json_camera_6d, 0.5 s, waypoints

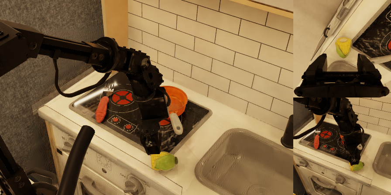R 12 69 670, 19 77 61, 4 -63 78, 51. Camera 564, 0 -78 -63
{"arm": {"position": [0.012, 0.069, 0.670], "rotation": [-0.980, 0.128, 0.151, 0.038, -0.625, 0.779], "gripper": 0.051}}

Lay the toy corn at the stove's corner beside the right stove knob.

{"done": true}
